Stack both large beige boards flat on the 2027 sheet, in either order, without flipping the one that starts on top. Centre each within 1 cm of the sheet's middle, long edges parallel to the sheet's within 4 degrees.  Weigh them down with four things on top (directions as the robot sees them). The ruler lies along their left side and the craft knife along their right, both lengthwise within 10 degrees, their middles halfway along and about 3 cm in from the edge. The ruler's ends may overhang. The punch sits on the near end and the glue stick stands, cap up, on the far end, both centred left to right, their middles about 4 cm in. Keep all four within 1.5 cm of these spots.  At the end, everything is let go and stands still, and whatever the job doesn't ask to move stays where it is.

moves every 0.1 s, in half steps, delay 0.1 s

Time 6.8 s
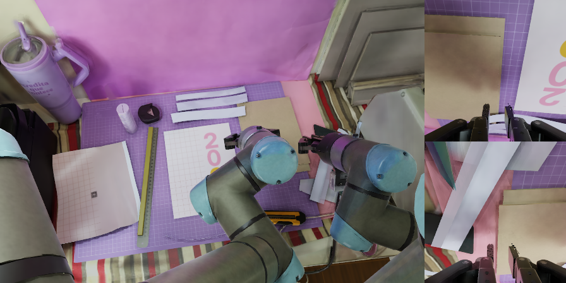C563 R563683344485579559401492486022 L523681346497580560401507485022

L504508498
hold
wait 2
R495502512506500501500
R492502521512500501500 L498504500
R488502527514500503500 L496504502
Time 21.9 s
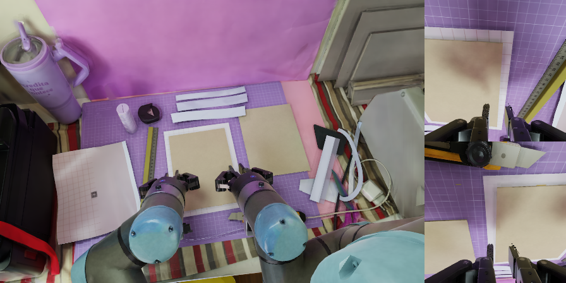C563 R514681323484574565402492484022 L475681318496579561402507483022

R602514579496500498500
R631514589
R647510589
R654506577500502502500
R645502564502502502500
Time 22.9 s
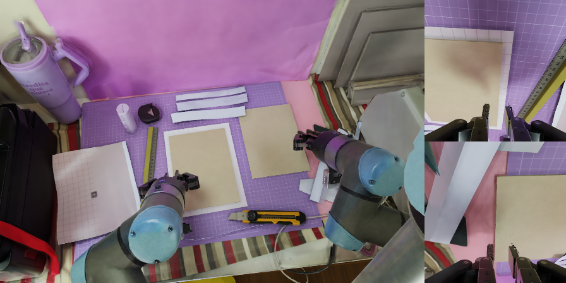C563 R560683348484574565401492485022 L475681318496579561402508483022

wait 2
L515500509
L552500530
L601500559
L644502580500502500500
L667506590
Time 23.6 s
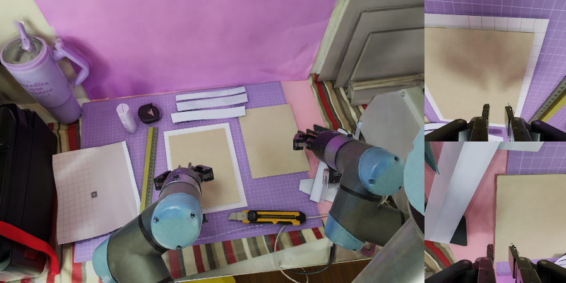C563 R560683348484574565401492485022 L486681325496579561402508483022

L673512593
L658516583498502500500
L629514567
L585512541
L539508517
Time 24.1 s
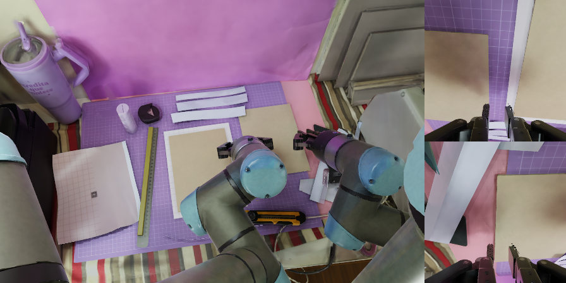C563 R560683348484574565401492485022 L520683343497580560401508485022

L510504503
hold
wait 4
R500508500 L504510500
R500516498 L504518500
R498520498 L504520500
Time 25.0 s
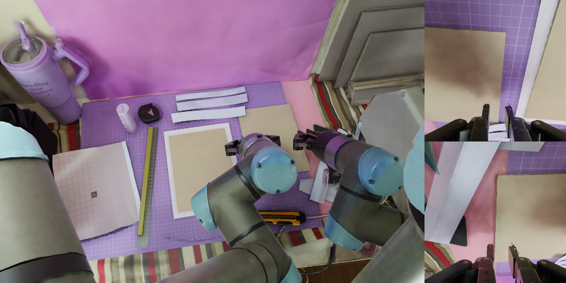C563 R560684348484574565401492485022 L523684344497580560401507485022

R498518498 L504518500
R498516498 L504516500
R498516498 L502516500500502500500
R498514498 L502512500
R498512498 L502512500
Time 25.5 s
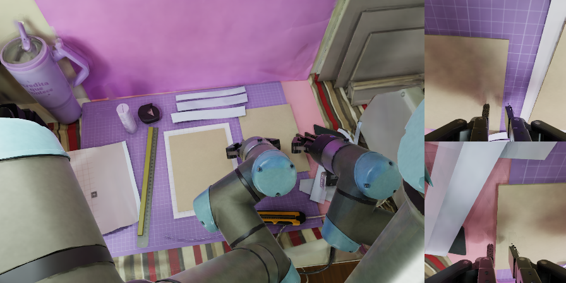C563 R560688348484574565401492485022 L524688344497580560401508485022

R498510498 L500512500
R498510500 L500510500
R498510500 L500508500
R500508500 L500508500
R500506498 L500508500
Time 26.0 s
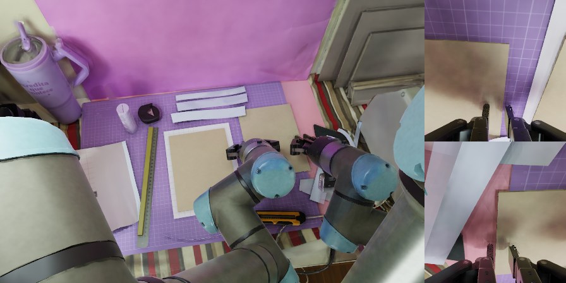C563 R560690348484574565401492485022 L524690344497580560401507486022

R500506500 L500506500
R500506500 L500506500
R500506500 L500506500
R500504500 L500506500
R498502500 L502504500
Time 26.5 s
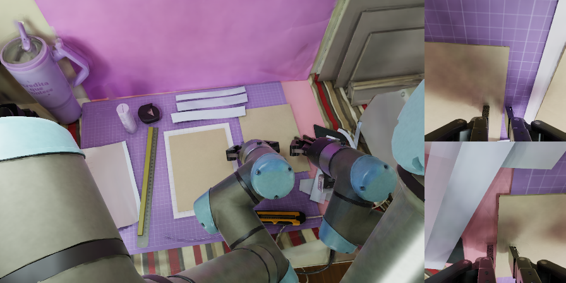C563 R560691348484574565401492485022 L524692344497580560401508486022

R496502498 L502504500
R494502498 L504504500
R492502497 L504504498
R492502497 L506504499
R492502497 L506504499
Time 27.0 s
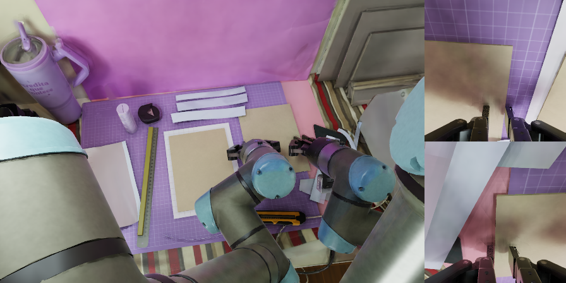C563 R559691348484574565401492485022 L524692345497580560401508486022

R492502497 L506504499
R492502497 L506504499
R492502497 L504504498
R494502498 L504504498
R494502498 L504504496
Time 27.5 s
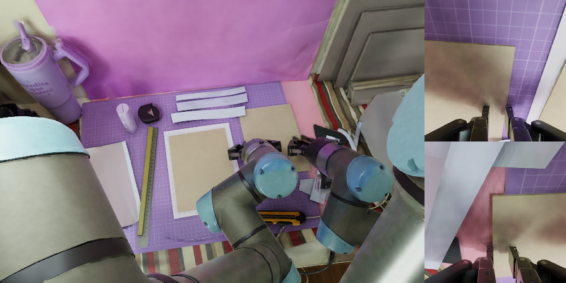C563 R559691348485574565401493486022 L525692345497580560401507485022

R494502498 L504504496
R494502498 L504504496
R494502498 L504504496
R494502498 L504504496
R494502498 L504504496
R494502498 L504504496
R494502498 L504504496
R494502498 L504504496
R494502498 L504504496
R494502498 L504504496
R496500496500504500500 L506498499500504500500
R497496494500508500500 L508494503500508500500
R501494490500514500500 L511494507500516500500
R503494486500518502500 L513494511500520498500
R505496486500518502500 L515494511500520498500
R503496488500518502500 L513494509500518498500
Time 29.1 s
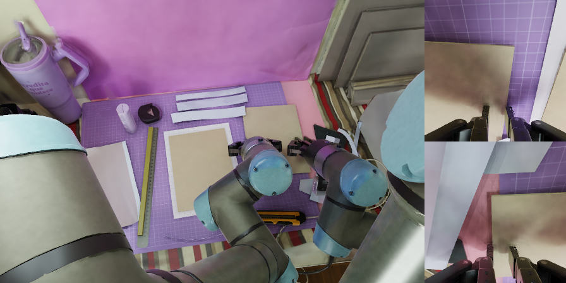C563 R560690347492574567400493496022 L526691346502579561400507495022

R499488492500510500500 L512488505498512498500
R496480496 L508482503500506498500
R494470498 L506472501
R494468499 L506464501
R494472499 L506468499
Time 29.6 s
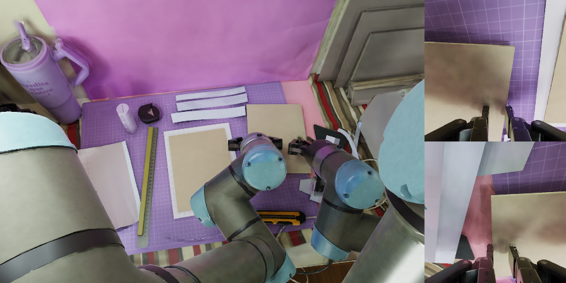C563 R561687345497574567400493502022 L527688348506580560400507501022

R486480499500494502500 L497474494500498498500
R476484496500492502500 L487478489500496498500
R474484496500490502500 L485480487500494498500
R472490494500492500500 L483486487500494500500
R469496491500492500500 L481492484500494500500
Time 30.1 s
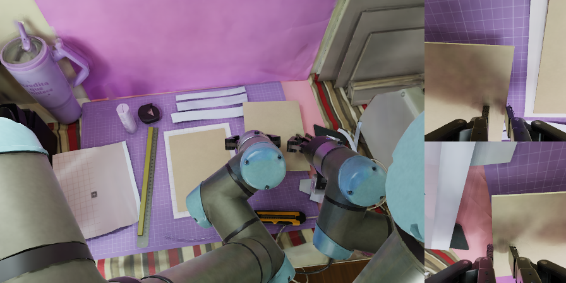C563 R558682345494574567400493499022 L524683346504580560400507498022

R465498491500492500500 L475494484500494498500
R465498491500492502500 L475494482500494498500
R465498491500492502500 L477492484500494498500
R465498491500492502500 L475494484500494498500
R475498492500494500500 L487494489
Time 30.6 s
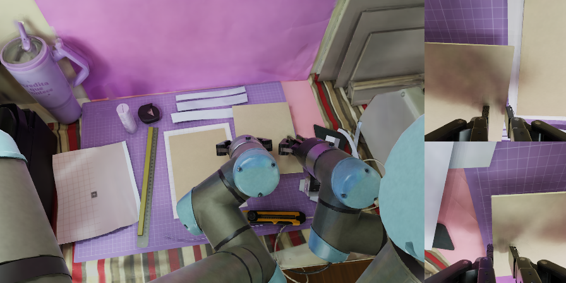C563 R552682344490574566400493494022 L518683343501580560400506493022

R475500492500494500500 L487496489500496498500
R473502492500494500500 L485496487500496498500
R465502491500492502500 L475496482500494498500
R465502491500492502500 L475496482500494498500
R465502489500492502500 L477496484500494498500
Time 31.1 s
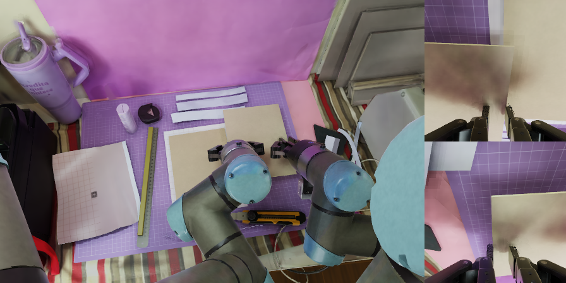C563 R547682342488574566401493489022 L512683340498580560401507488022

R465502489500492500500 L475498484500494498500
R471502492500494500500 L483496487
R471502490 L483494489
R471500490 L481494488
R465500485 L475494488
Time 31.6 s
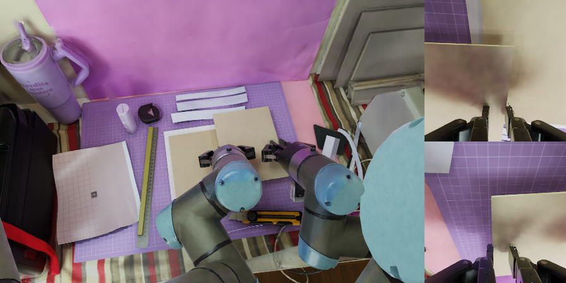C563 R540682340485574566401493486022 L506684336496580560401507485022

R463500485 L475494488502498498500
R465500485 L475494488
R469500487 L479494488
R469500487500496502500 L481494488
R467500487 L479496488
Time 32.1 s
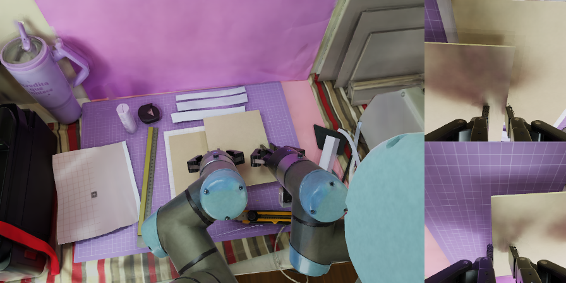C563 R534682337485574565401493486022 L500683334495580560402507484022

R463500485 L475496488
R463500485 L475496488
R465500485 L475494488
R469500487 L481494488
R469502487 L481496488
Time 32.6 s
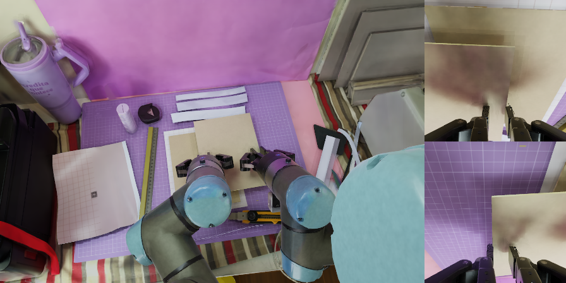C563 R527682335484574565401493485022 L493684331495579561402507484022

R467502487 L479498488
R463504485 L475498488
R465504485 L475498488
R465504485 L477498488
R477502490 L489496493
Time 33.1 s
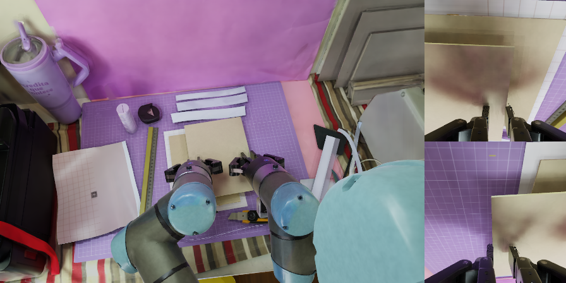C563 R521683332484574565401493485022 L487684328495579560402507484022

R479504492 L491500493
R479506492 L491502493
R473510490 L485504491
R475508490 L487504493500498498500
R479508490 L489504493
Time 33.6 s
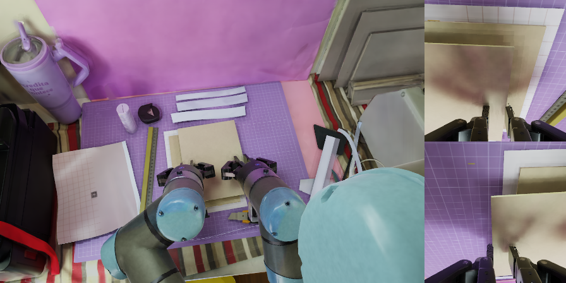C563 R517684330484574565401493485022 L483685326495579561402507484022

R479506492 L490504495
R483506493 L492502495
R482506495 L494504496
R487506493500496500500 L496504496
R486508495 L496506496
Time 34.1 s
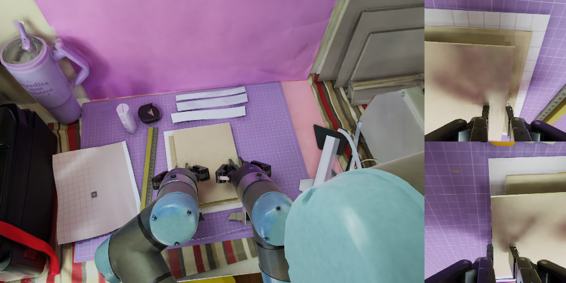C563 R514686329484574565401493485022 L480686325495579561402507483022

R486506495 L498504498
R486506495 L496504498
R488504495 L498504498
R488504495 L498504498
R488504495 L500504498
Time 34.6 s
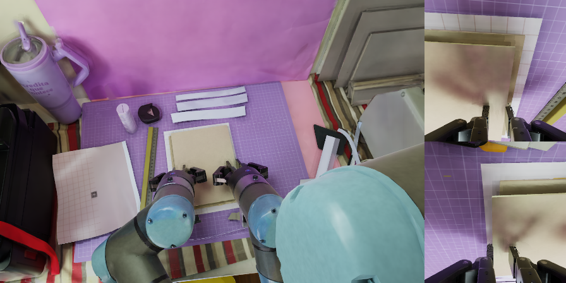C563 R512687328484574565402493484022 L478688324495579561402507483022

R488504497 L500502498
R490504497 L500502498
R490504497 L502502498
R490502495 L502502498
R490502495 L502502498
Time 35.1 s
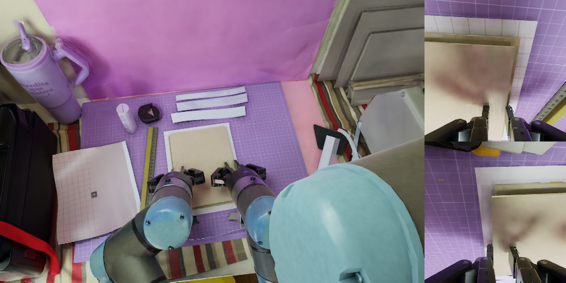C563 R511688328484574565402493484022 L477689324495579561402507483022

R492502497
R492504497 L504502500
R494506499 L504502500
R494506498 L504502500
R494506498 L506502501
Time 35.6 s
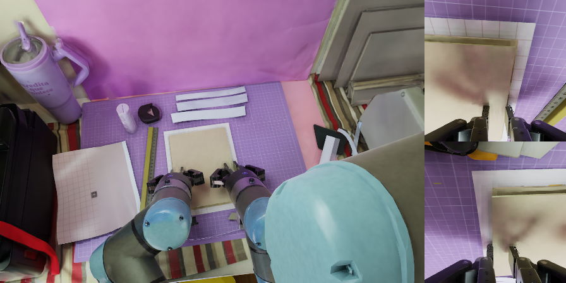C563 R511689328484574565402493484022 L477690323495579561402507483022

R494504498 L506502501
R494504498 L506500501
R494502498 L506498501
R494500498 L506498501
R494500498 L506498501
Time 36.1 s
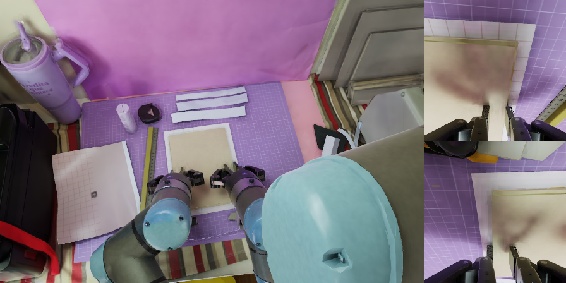C563 R511690328484574565402493484022 L477690323495579561402507483022

R494500498 L506498501
R494500498 L506498501
R494500498 L506498501
R494500498 L506498501
R494500498 L506498501
R494500498 L506498501
R494500498 L506498501
R494500498 L506498501
R494500498 L506498501
R500500500 L496498498
R506500501 L488498497
R506490501 L488488497
R506480501 L490478499
R504470500500500500526 L494470499500500500540
R506468501500500500526 L492470499500500500540
R508466501500500500524 L490468499500500500540
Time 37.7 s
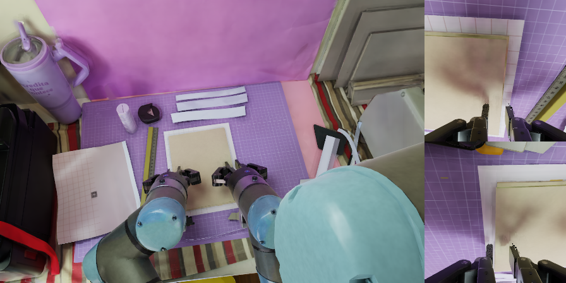C563 R512687328483574565402493483030 L475687323495579561402507483030

R506466501500500500511 L490468499500500500540
R508466499 L490468497498500500532
R506468499 L490468497498500500519
R506480499 L494478499500500498506
R502492500 L498490502
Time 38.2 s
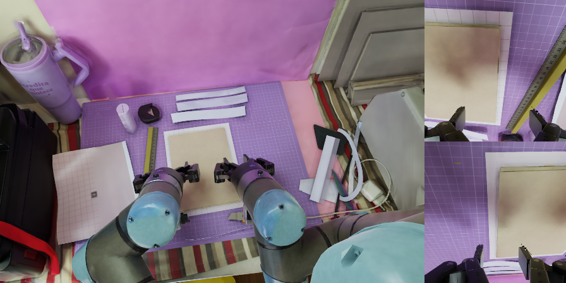C563 R513679328483574565402493483048 L473680322495580560402507483082

hold
hold
hold
R500500500498498498500
R502502498496494496500
R506504497495490490500
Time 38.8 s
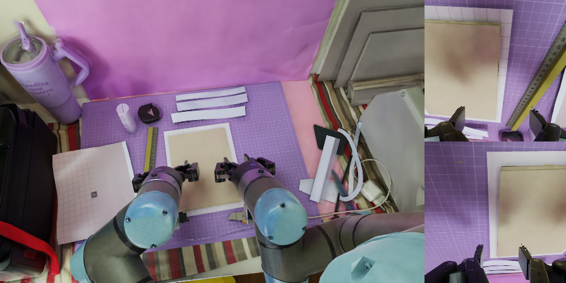C563 R514679328483575564402493483048 L473679323496580560402508483082

R512508495493484483500
R515510491492480477500
R519510490488474473500
R521510486486470471500
R526510482485464469500
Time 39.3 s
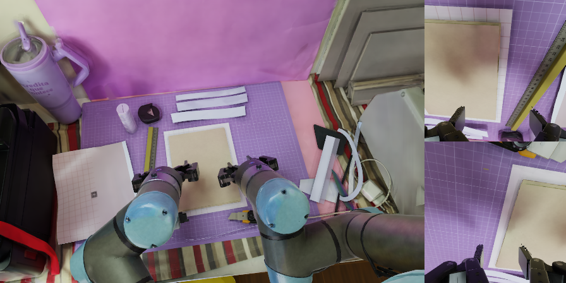C563 R517681326486581557406507468048 L473679323496580560402508483082

R528510476483460468500
R528508472481456468500
R531504466479454468500
R529502460478452470500
R532500457476450472500
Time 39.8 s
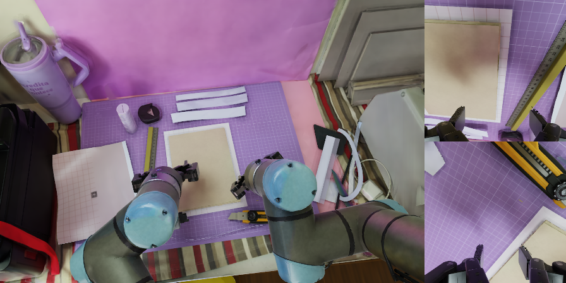C563 R523683319492591540425521437048 L473679323496580560402508483082

R532498453476450476500
R530494450476450478500
R529492446477450482500
R527490446477450486500
R525490446477454488500
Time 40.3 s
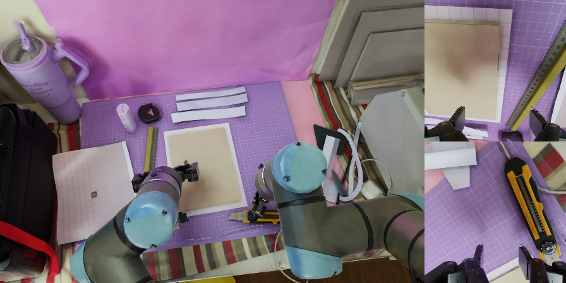C563 R530682308497598519460517410048 L473679323496580560402508483082

R520488450479458490500
R520488454483464493500
R517488459484468497500
R513490465486474499500
R508492473490480499500
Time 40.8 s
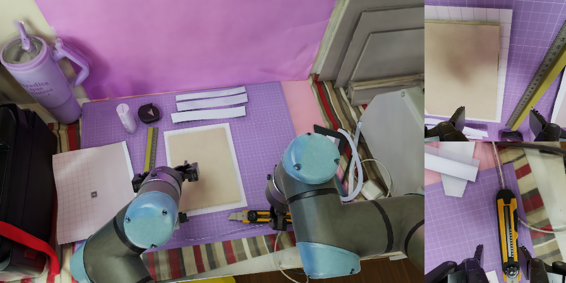C563 R535680297500600504490504401048 L473679323496580560402508483082

R505494484494488499500
R502496494
hold
hold
hold
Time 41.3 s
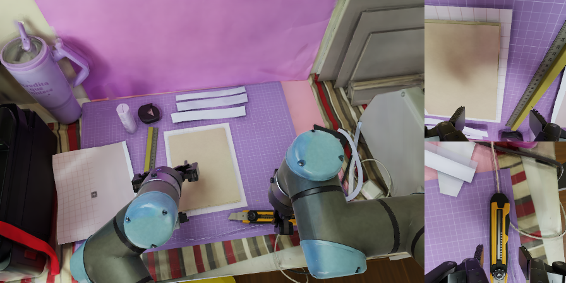C563 R535679294500600500497500400048 L473679323496580560402508483082

hold
L502500504498498500500
L502504520496490500500
L505508541494478499500
L503510562492466497500
L497510580490458497500
L490510594490450497500
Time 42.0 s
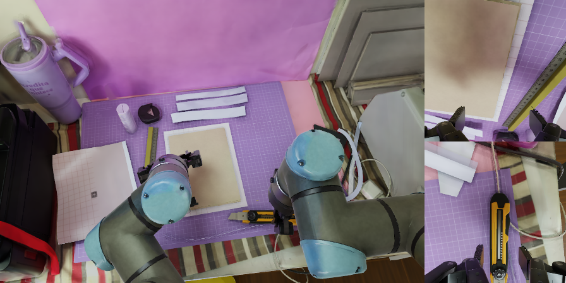C563 R535679294500600500497500400048 L473681331488582556405507468082

L481510601488446499500
L471506606490442499500
L459502605490440499500
L452500598492440499500
L444496588494444501500
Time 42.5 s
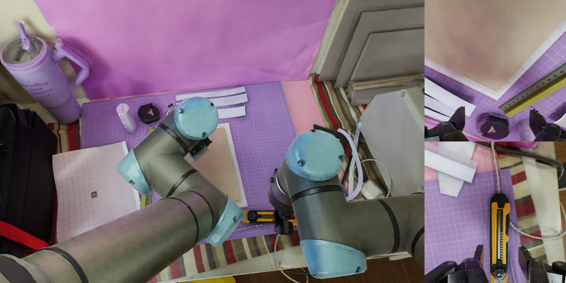C563 R535679294500600500497500400048 L467682353467586539428504430082

L443494576496450502500
L449492562496458502500
L458492547496468502500
L474496528498480502500
L489498511500490502500
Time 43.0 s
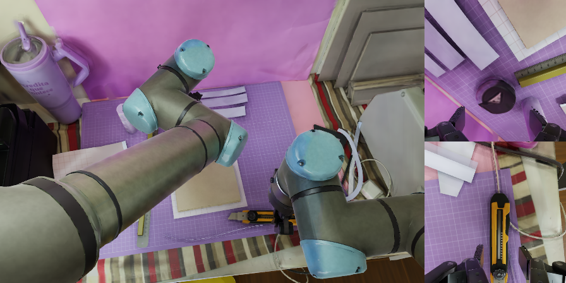C563 R535679294500600500497500400048 L455681368455587522456500410082

hold
hold
hold
hold
R498512500 L498510500500496500500
R496524500 L494522501500492500500
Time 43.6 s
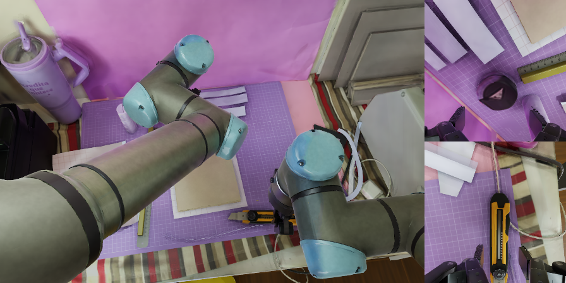C563 R535679294500600500497500400048 L454681369454586521459500409082

R494536499 L490530501500488500500
R494536498 L488530501500488500500
R496528498 L490524499500490500500
R498526498 L494526499
R500528498 L498528500
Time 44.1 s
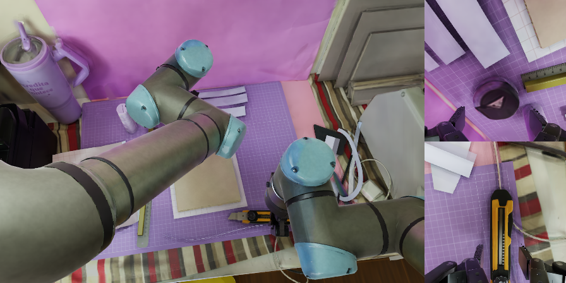C563 R535685294500600500497500400048 L453687369452586517466500406082

R500534498 L500532500
R500528498 L498526500
R498520498 L498518500
R500514498 L498514500
R500508498500498500460 L500508498500500498460
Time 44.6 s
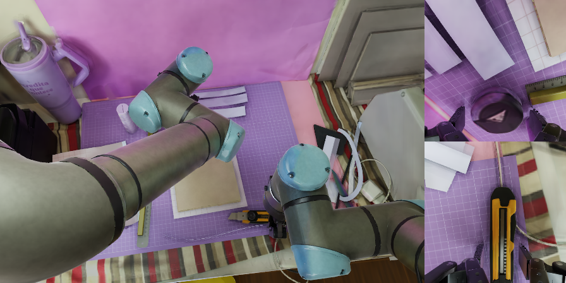C563 R535691294500600500497500400048 L453692370452586517466500406082

R500504498500498500460 L498506498500500498460
R500502498500498500460 L498502498498500500460
R500502498500500500469 L498498500500500500460
R500502498500500500469 L500498500500500500460
R500502498500500500469 L500500500500500500460
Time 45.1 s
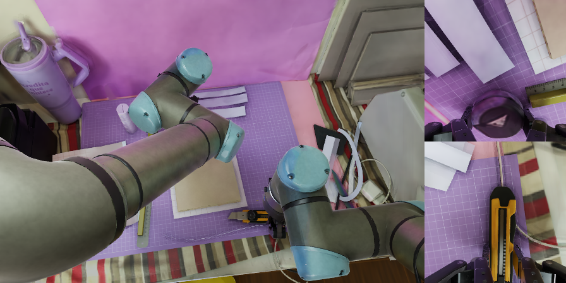C563 R535691294500600500498500400031 L453693369453587517466500406062

L500498500500500500460
hold
hold
hold
hold
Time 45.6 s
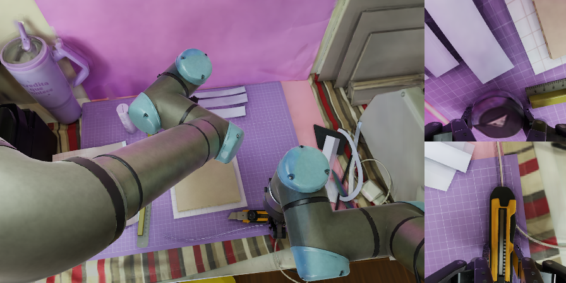C563 R535691294500600500498500400031 L452693369453587517466500406062

R498490498 L500486500
R498478498 L502474500
R496468500 L502466498
R496468500 L504466500
R496468500 L506466501
R496468500 L506466501
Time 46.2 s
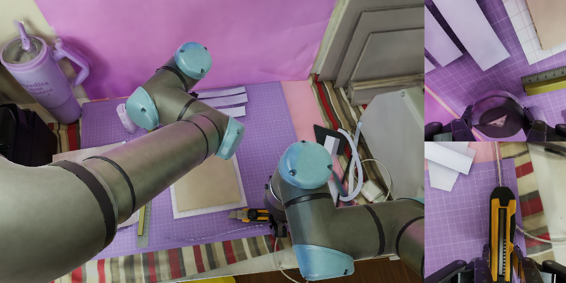C563 R534686294500600500498500400031 L452687369453587517466500406062

R496468502 L506466499
R496476502 L504474498
R498486500 L506484501
L504496500
hold
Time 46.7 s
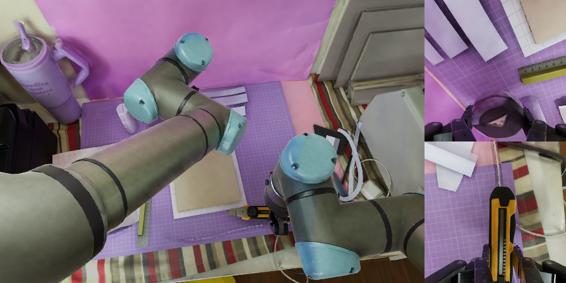C563 R534681294500600500498500400031 L453682369453586517466500406062

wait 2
L513500493500504500490
L542502473498518498490
L581504445498536498490
L614506411498556498490
L630508383498568498490
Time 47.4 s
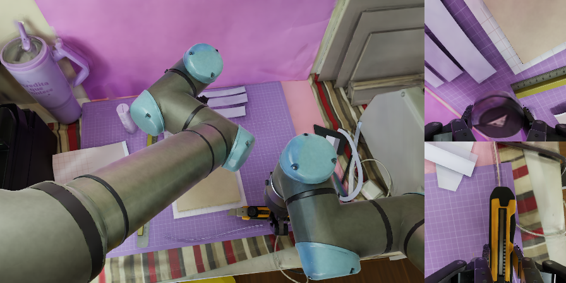C563 R533681294500600500498500400031 L463682363457587523453500412062

L630508360500578500490
L621508348500580500490
L602506342502580500490
L579504350502576500490
L555502368502566500490
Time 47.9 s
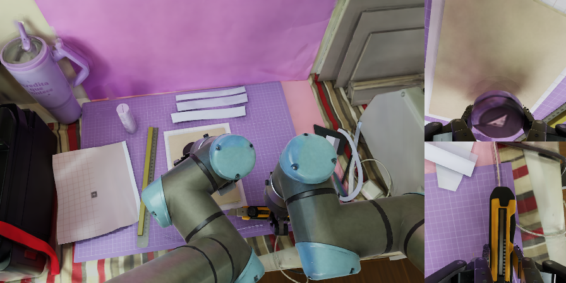C563 R533681294500600500498500400031 L489684330478587543411500454062

L535502397502552502490
L519500435502532502490
L508500471502516500490
L501500494
hold
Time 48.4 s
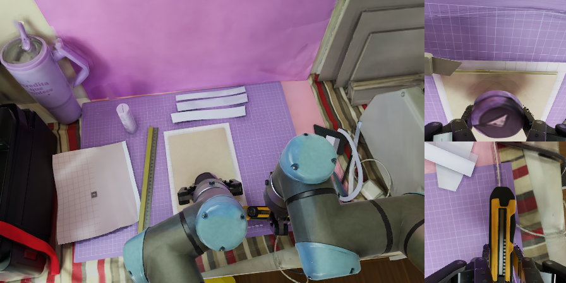C563 R533681294500600500498500400031 L496684313492586550401500483062

hold
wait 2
L500512498
L500524496
L501534494
L501524494
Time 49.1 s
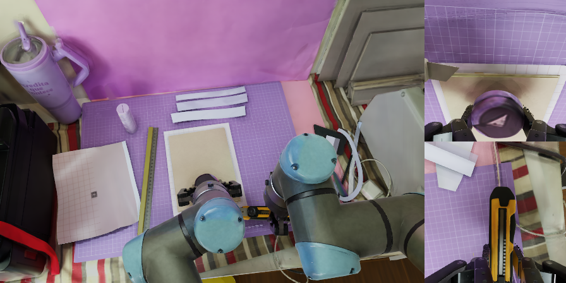C563 R533681294500600500498500400031 L496686312492586550401501484062

L500518496
L500516500
L500516500
L500512500
L498506500500500502519
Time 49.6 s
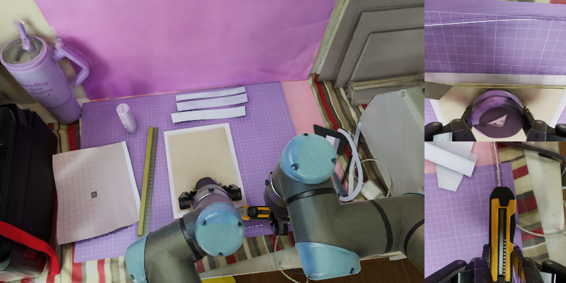C563 R533681294500600500498500400031 L496690312492586550401501484062

L498504500500500502519
L500502500500500502519
L502500500500500500513
hold
hold
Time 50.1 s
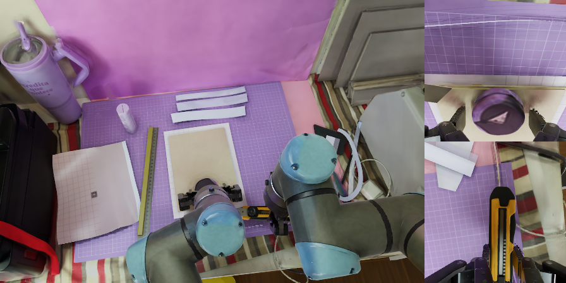C563 R533681294500600500498500400031 L496691312492586550401500484081

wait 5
L500488500
L500476500
L500466500
L500464500
L502464500
